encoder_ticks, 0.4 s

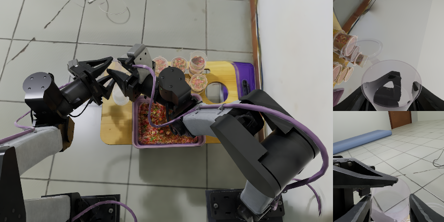R joints 37 110 42 64 -19 12, 360 110 174, 56 83 -6, 80 -55 -23, 39. L joints 3 90 24 53 49 -104, 360 123 169, 68 -72 -14, 39 18 90, 45. Camera 60 1 727, 30 -3 -95, -4 -100 2
2469,3303,2530,2779,1830,2185,39,2085,3070,2321,2649,2610,863,45

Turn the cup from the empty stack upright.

2469,3303,2530,2779,1830,2185,60,2085,3070,2321,2649,2610,863,43
